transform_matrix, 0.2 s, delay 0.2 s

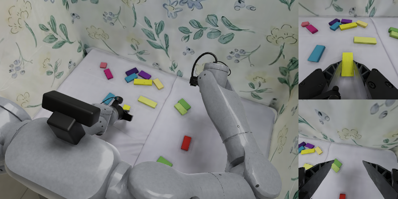R 553 -203 190, 53 7 -84, 15 -99 1, 78. L 390 106 29, 65 0 -76, 0 -100 0, 28. Camera -103 -235 1032, 50 22 -84, 40 -92 0
right matrix: 0.833 0.147 0.534 0.553 0.129 -0.989 0.071 -0.203 0.538 0.009 -0.843 0.190; gripper: 0.078
left matrix: 0.763 0.002 0.646 0.390 0.004 -1.000 -0.001 0.106 0.646 0.003 -0.763 0.029; gripper: 0.028

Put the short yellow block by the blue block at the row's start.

left matrix: 0.766 0.003 0.643 0.389 0.003 -1.000 0.001 0.107 0.643 0.001 -0.766 0.011; gripper: 0.041
